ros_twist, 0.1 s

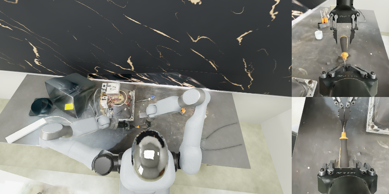R 335 -14 136, -2 14 -99, 100 9 -1, 50. L 324 89 135, 6 -79 -62, -100 -8 0, 3. Camera -88 29 1347, 51 -3 -86, -3 -100 2

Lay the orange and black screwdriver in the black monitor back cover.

right_twist: {linear: {x: 0.000, y: 0.000, z: 0.000}, angular: {x: 0.00, y: 0.00, z: 0.00}}
right_gripper: {position: 0.060}
left_twist: {linear: {x: 0.000, y: 0.000, z: 0.000}, angular: {x: 0.00, y: 0.00, z: 0.00}}
left_gripper: {position: 0.000}
